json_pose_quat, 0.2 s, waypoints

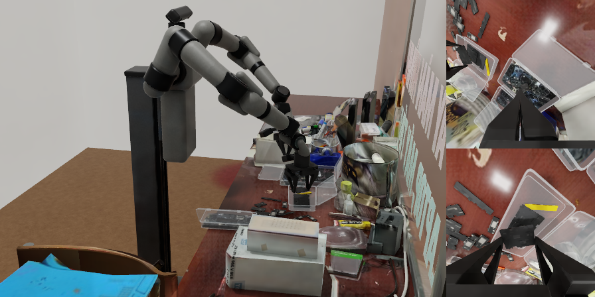R 497 -61 56, 1 -2 -100, 82 58 0, 58. L 424 153 99, 9 -37 -93, -52 78 -36, 0. Base. Camera 565 -1764 824, -19 92 -34, 98 20 0
{"right": {"position": [0.497, -0.061, 0.056], "rotation": [0.012, 0.459, 0.888, -0.007], "gripper": 0.058}, "left": {"position": [0.424, 0.153, 0.099], "rotation": [0.007, 0.272, -0.943, 0.192], "gripper": 0.000}, "base": [0.000, 0.000, 0.000]}

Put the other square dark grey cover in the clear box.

{"right": {"position": [0.500, -0.059, 0.051], "rotation": [0.007, 0.460, 0.888, -0.004], "gripper": 0.048}, "left": {"rotation": [0.006, 0.273, -0.943, 0.192]}}
